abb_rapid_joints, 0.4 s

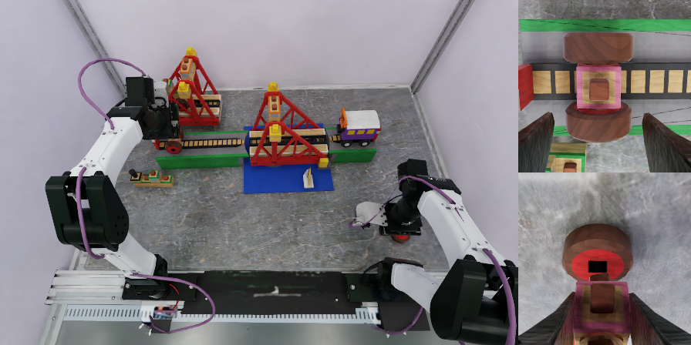R joints -9 65 37 -62 2 -97, 151 -368 60, 0 -2 -100, 100 -2 0, 31. L joints 1 96 78 -33 0 -1, 424 311 149, 62 1 -79, 2 -100 1, 55. Camera -110 4 850, 49 3 -87, 1 -100 -3
T_ROB_R: MoveAbsJ [-8.8,65.0,37.4,-62.2,1.6,-97.2], vmax, fine, tool0;
T_ROB_R: g_MoveTo 31.2;
T_ROB_L: MoveAbsJ [1.1,95.9,78.0,-33.5,0.3,-0.8], vmax, fine, tool0;
T_ROB_L: g_MoveTo 54.5;

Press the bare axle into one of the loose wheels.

T_ROB_R: MoveAbsJ [-8.7,65.0,34.4,-59.2,2.1,-97.5], vmax, fine, tool0;
T_ROB_R: g_MoveTo 17.2;
T_ROB_L: g_MoveTo 55.0;
